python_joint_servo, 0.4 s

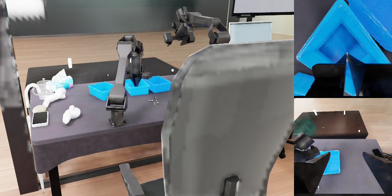R joints 0 70 73 -44 1 1, 354 -235 270, 75 -1 -66, -3 -100 -1, 85. L joints -31 133 112 -68 0 18, 389 -2 30, 1 0 -100, -76 -65 0, 2. Camera -1027 516 521, 86 -36 -35, -38 -92 0
right.servo_j([-0.008, 1.228, 1.272, -0.765, 0.010, 0.024])
right.gripper.move(0.085)
left.servo_j([-0.543, 2.329, 1.963, -1.192, -0.003, 0.321])
left.gripper.move(0.002)

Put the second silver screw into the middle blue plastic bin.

left.servo_j([-0.538, 2.379, 2.020, -1.221, -0.002, 0.320])
left.gripper.move(0.015)
